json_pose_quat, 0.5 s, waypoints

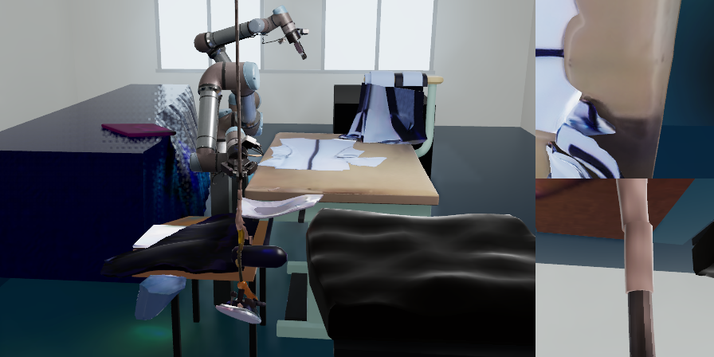R 224 -1144 147, 20 -94 -28, 98 21 0, 12. L 379 363 440, 49 0 -87, 0 100 0, 88. Camera 528 -3149 701, -10 96 -27, 99 10 0
{"right": {"position": [0.224, -1.144, 0.147], "rotation": [0.465, 0.503, 0.624, -0.376], "gripper": 0.012}, "left": {"position": [0.379, 0.363, 0.440], "rotation": [0.256, -0.002, 0.967, -0.002], "gripper": 0.088}}

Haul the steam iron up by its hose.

{"right": {"position": [0.245, -1.223, 0.172], "gripper": 0.000}}
